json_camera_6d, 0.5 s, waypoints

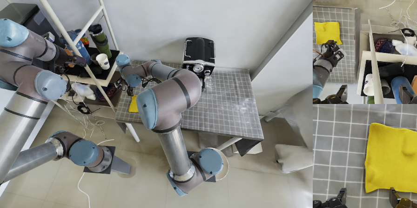R -177 -94 1055, 4 50 87, -7 87 -49, 74. L -394 -196 697, 7 0 100, -100 -5 7, 88. Camera 930, -4 -49 -87
{"right": {"position": [-0.177, -0.094, 1.055], "rotation": [0.997, 0.046, -0.069, -0.074, 0.866, -0.495], "gripper": 0.074}, "left": {"position": [-0.394, -0.196, 0.697], "rotation": [-0.053, 0.999, 0.002, -0.996, -0.053, 0.070], "gripper": 0.088}}

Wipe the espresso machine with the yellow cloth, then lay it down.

{"right": {"position": [-0.181, -0.131, 0.991], "rotation": [0.996, 0.049, -0.068, -0.076, 0.867, -0.492], "gripper": 0.087}, "left": {"position": [-0.394, -0.196, 0.697], "rotation": [-0.053, 0.999, 0.002, -0.996, -0.053, 0.070], "gripper": 0.088}}
